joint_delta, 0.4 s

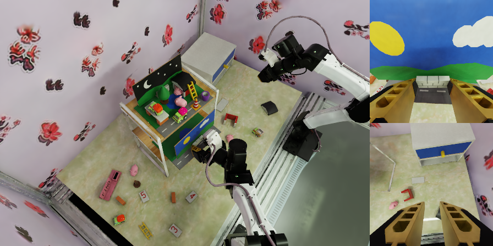R joints -7 62 68 -61 -1 -1, 271 -333 241, 57 -5 -82, -9 -100 0, 25. L joints -52 72 39 12 -40 -15, 314 89 212, 95 -14 -29, -14 -99 1, 53. Camera 119 448 1024, 31 -42 -86, -81 -59 0

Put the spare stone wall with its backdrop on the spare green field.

R500500500500500500501 L562607536586569540489
